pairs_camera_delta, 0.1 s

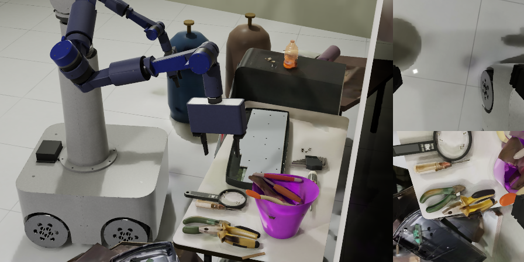R 68 55 1605, 13 90 42, 92 5 -39, 82. L -85 -241 2836, 30 83 47, -11 52 -85, 82. Base. Head 0 40. Camera 1105, 0 -85 -53

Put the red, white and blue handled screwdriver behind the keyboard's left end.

R: rotation rx=+0.0 ry=+0.0 rz=-0.1 | L: position x=+0 y=+0 z=+0 | base forward=+10 left=+1 turn_left=+1.2
